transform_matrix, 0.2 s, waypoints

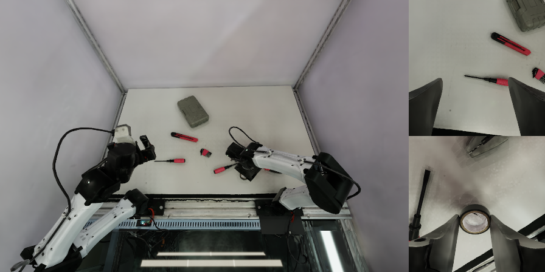R 151 -173 28, 21 -26 -94, -69 -72 5, 41. L 189 273 229, 88 8 -47, 16 -98 14, 88. Camera -120 2 851, 51 2 -86, 0 -100 -3
right matrix: 0.694 -0.690 0.206 0.151 -0.640 -0.722 -0.262 -0.173 0.330 0.050 -0.943 0.028; gripper: 0.041
left matrix: 0.449 0.158 0.879 0.189 0.197 -0.978 0.076 0.273 0.871 0.139 -0.470 0.229; gripper: 0.088

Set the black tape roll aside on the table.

right matrix: 0.681 -0.693 0.239 0.162 -0.649 -0.721 -0.242 -0.164 0.340 0.010 -0.940 0.018; gripper: 0.000
left matrix: 0.449 0.159 0.880 0.190 0.197 -0.977 0.076 0.273 0.872 0.139 -0.470 0.229
